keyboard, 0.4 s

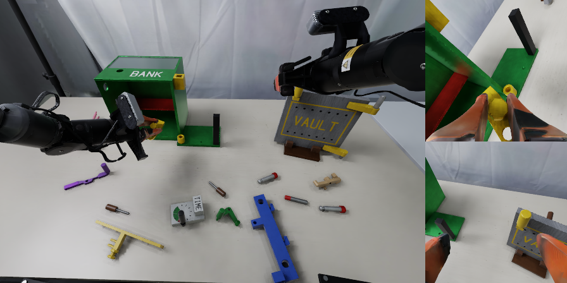R 187 189 375, -14 57 81, 99 0 17, 99. L -162 346 415, 60 45 66, 41 53 -74, 18. Camera 481, 0 70 72, 100 0 0

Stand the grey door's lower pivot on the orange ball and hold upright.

R> d32 f26 w28 k2 e7 L> a23 r41 w13 i3 q10 j1 x18
